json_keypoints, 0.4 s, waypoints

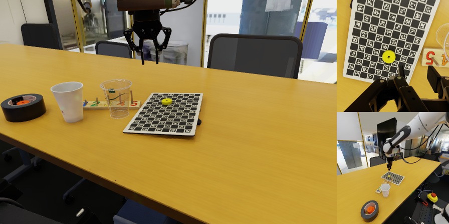R 610 -61 168, 2 -3 -100, -40 91 -3, 39. Camera -6 -369 332, 83 34 -44, 37 -93 -1
{"arm": {"points": [607.7, -57.4, 287.9, 622.2, -87.8, 169.0, 598.2, -33.5, 167.0]}}

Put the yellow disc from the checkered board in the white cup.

{"arm": {"points": [657.9, -95.3, 191.9, 670.0, -122.3, 71.9, 644.9, -68.5, 72.0]}}
